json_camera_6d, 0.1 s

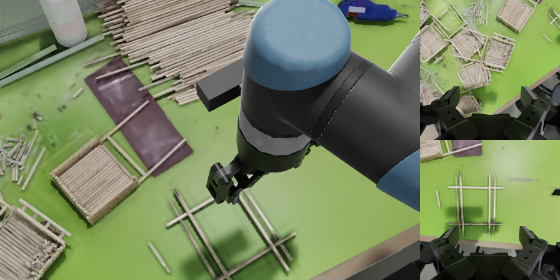R 65 46 651, 0 42 91, 86 -47 22, 85. L -313 64 506, -2 44 90, 96 25 -11, 85. Camera 792, 0 -42 -91
{"right": {"position": [0.065, 0.046, 0.651], "rotation": [-0.518, -0.775, 0.362, 0.855, -0.471, 0.217], "gripper": 0.085}, "left": {"position": [-0.313, 0.064, 0.506], "rotation": [0.270, -0.861, 0.431, 0.963, 0.249, -0.106], "gripper": 0.085}}

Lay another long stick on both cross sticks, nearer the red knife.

{"done": true}
